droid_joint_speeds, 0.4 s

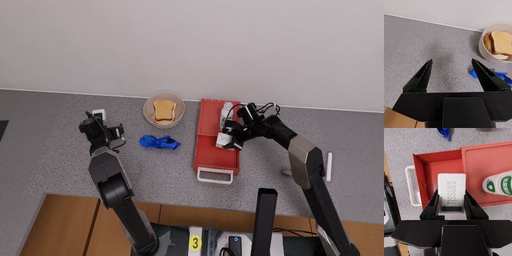R joints 39 139 -132 49 20 -37, 386 49 130, 11 57 -81, 99 -17 1, 46. L joints 35 98 -52 -15 -17 10, 384 531 183, 79 22 -57, 26 -97 -1, 94. Camera -102 147 1002, 53 5 -85, 8 -100 -1

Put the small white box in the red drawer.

[0.09, 0.14, 0.41, -0.47, 0.07, -0.14, 0.63, 0.00, 0.00, 0.00, 0.00, 0.00, 0.00, 0.00]
